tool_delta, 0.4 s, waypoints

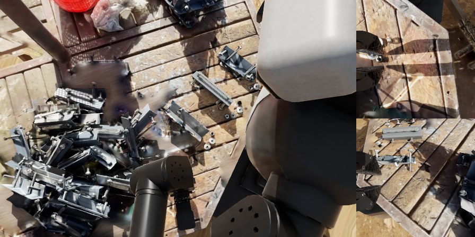R 267 1047 505, -26 87 -43, 54 50 68, 18. L 6 1148 -35, 1 99 -14, -99 -1 -16, 20. Camera 1165, 0 99 17, 100 0 0

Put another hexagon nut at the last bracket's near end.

R500500500500500500501 L500497504500500500480
